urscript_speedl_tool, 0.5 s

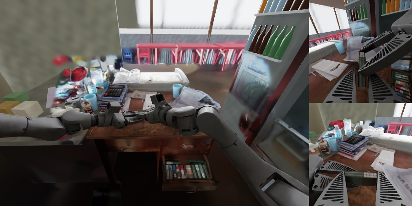R -48 422 566, -46 47 75, 85 0 52, 91. L -73 455 566, 80 32 51, 49 16 -86, 34. Base. Camera 551, 1 54 84, 100 -1 0

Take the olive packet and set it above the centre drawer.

speedl(in_tool([0.000, 0.000, 0.000, 0.00, 0.00, 0.00]), a=5) # right
rq_move(66) # right
speedl(in_tool([0.001, 0.000, 0.000, 0.00, 0.00, 0.00]), a=5) # left
rq_move(205) # left
set_base([0.000, 0.000, 0.000])
